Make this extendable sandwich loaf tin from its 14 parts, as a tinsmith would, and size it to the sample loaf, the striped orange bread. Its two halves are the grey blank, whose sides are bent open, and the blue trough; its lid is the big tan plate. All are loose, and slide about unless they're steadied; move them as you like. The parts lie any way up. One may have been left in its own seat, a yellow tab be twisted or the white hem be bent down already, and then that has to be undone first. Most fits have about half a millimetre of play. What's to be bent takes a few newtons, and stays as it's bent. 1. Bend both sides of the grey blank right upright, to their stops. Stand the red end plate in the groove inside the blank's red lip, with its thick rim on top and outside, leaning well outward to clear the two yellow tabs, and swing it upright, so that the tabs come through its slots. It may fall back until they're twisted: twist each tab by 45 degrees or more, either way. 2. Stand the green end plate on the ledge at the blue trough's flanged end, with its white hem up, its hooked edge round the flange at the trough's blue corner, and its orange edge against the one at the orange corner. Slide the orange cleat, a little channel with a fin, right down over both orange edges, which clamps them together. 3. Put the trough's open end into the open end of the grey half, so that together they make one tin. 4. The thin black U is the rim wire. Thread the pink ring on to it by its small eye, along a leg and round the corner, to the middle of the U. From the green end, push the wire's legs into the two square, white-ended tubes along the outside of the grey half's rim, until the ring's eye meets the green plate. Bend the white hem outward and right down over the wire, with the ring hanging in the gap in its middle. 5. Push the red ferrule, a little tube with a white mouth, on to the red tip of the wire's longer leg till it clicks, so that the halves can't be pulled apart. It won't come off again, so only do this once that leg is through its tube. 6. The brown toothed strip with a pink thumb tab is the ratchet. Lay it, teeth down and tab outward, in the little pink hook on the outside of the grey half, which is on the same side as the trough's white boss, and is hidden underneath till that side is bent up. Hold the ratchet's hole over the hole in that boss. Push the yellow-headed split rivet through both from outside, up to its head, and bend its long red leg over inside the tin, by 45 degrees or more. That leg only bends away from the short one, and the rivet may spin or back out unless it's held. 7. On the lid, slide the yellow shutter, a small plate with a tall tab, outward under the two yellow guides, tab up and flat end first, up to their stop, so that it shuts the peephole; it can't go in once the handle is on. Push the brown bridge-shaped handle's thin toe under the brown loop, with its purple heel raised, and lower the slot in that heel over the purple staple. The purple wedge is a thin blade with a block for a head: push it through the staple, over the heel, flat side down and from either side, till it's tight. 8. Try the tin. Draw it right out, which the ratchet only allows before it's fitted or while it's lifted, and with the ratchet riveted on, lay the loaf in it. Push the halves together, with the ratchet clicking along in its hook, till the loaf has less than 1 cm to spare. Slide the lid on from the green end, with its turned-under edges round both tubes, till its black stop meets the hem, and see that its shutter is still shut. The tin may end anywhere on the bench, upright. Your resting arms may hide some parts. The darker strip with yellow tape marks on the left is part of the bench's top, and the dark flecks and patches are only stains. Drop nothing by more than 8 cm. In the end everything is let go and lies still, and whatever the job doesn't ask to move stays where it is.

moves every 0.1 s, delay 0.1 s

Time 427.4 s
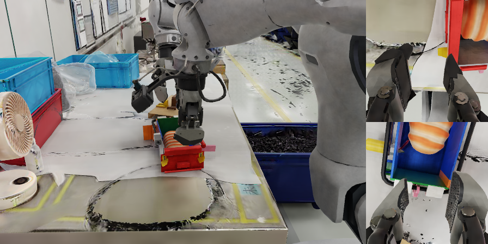C522 R491572461504588453410483460038e545495538 L501577413498600502483498599028e554496349

R494508528499494502500 L494508518499497496500
R495513526499494501500 L498503505
R496516523497491501500e499508506 Le501487507
R495520525497493500500e498508504 Le501485508
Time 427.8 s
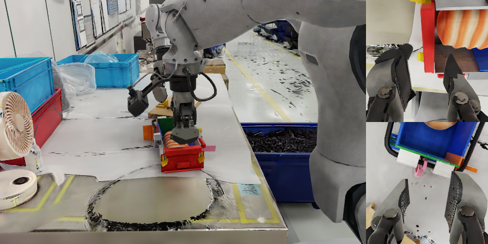C522 R489576472507587451416478450038e547493539 L500580417502600502481499598028e549494357

R496516520499495500500 L499500498
R498509511497479510500
R500504503495461520500
R502501500494453524500e501494496 Le502483511
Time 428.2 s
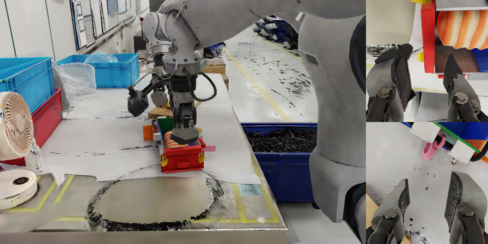C522 R488580477509586450440465428038e546495541 L500580417502600501481500598028e550491359

R503501500494453524500e501492494 Le502480513
R503501503496455524500 L498498497
R502501502496456523500
R502507500498475513500
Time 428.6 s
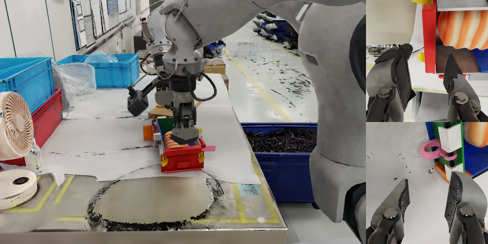C522 R489580477512586451513449415038e546494540 L500579417501600500481500598028e551487362

R501512500500495503500 Le502483513
R502514499 Le503481515
R502510500 L498499497
R502509500
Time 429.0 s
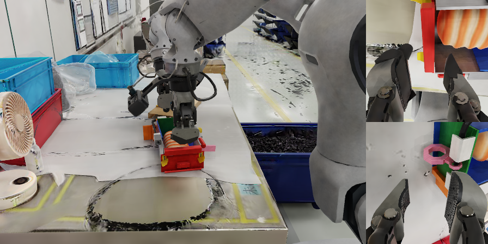C522 R489584477511586451518449416038e546495540 L500579417501600500481500598028e551483365

R501509500
R501509500 Le503485514
R501508500 Le503484516
R501508500 L498499497
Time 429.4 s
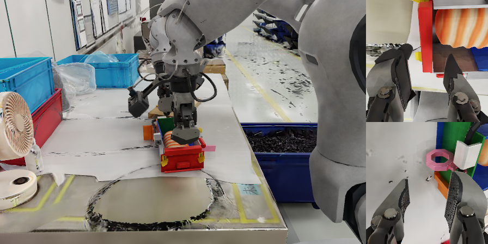C522 R489586476512586451519449416038e545497539 L500580417502600500481500598028e552481366

R501508500
R501507500
R501504501 Le502490511
R501502501 Le502491510
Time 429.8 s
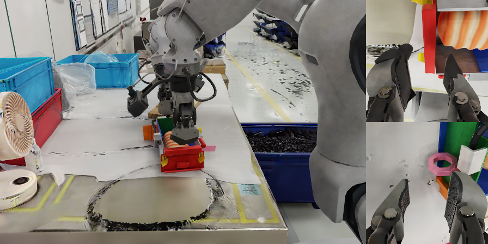C522 R489588476512586451518450416038e545497539 L500580417502600501481499598028e552480368

hold
hold
R500502501
hold
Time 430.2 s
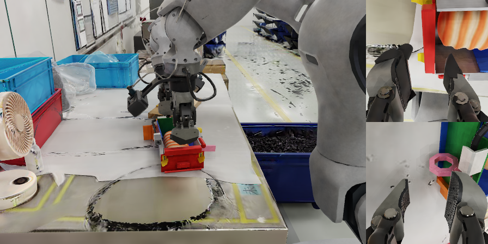C522 R489588476512586451518450416038e545497539 L500580417502600500481500598028e552478370

hold
hold
hold
hold
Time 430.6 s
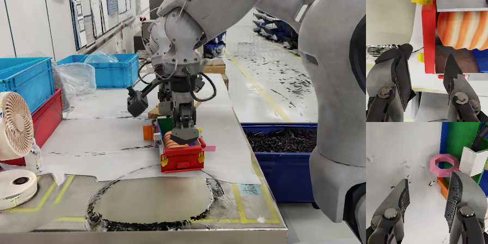C522 R489588476512587451519450415038e544497539 L500580417502600501481500598028e552478370

L500508501
L500514500
L502516500
L502512500501499499500
L501510501
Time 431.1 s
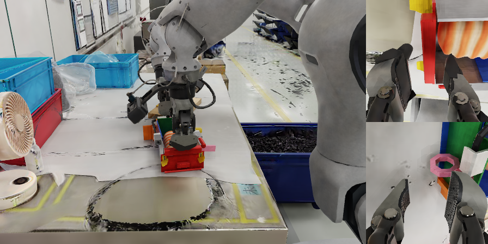C522 R489589476512587451519450415038e544497539 L500584417501600501480499598028e551480370

L501509500e498498508
L501508500e499496510
L500507498
L500506499
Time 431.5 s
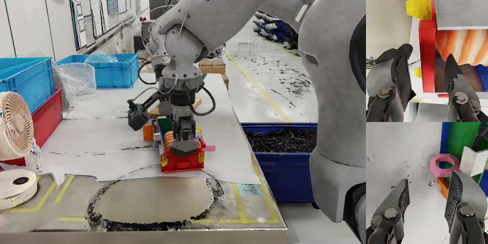C522 R489589476512587451519450415038e544497539 L500587417501600502480499598028e550480372

L501506500
L501506500
L501504500500500500471
L501502500500500500471e500498505
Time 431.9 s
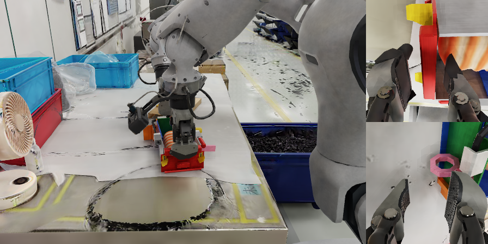C522 R489589476512587451519450415038e544497539 L499589417501600501480499598017e550481373

L501501500500500500484e500497505
L501501500500501500487
L501501500500501499487
L502501500500500499487
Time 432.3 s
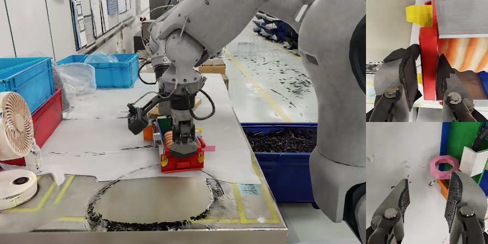C522 R489589476512587451519450415038e544497539 L499589417501600502480499598014e550480373

L502501500
hold
hold
hold
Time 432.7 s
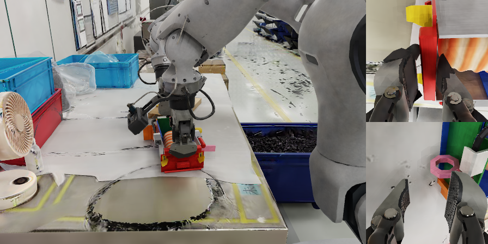C522 R489589476512587451519450415038e544497539 L499589417501600502480499598014e550480374

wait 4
R500500497
R501500495
R501500494
R501500495
R501500494
R502500493
